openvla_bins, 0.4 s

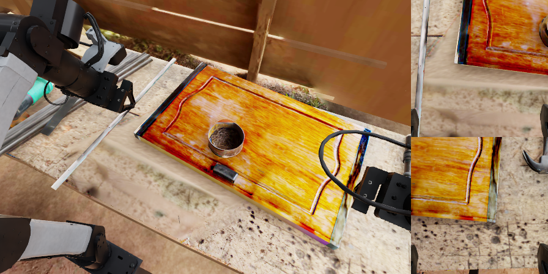R 302 110 395, 18 16 97, 90 38 -23, 98. L -210 -90 544, 18 15 97, 92 32 -22, 95. Camera 691, 0 -57 -82

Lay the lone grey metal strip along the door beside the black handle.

128 128 128 128 128 128 255 117 118 166 123 127 130 228
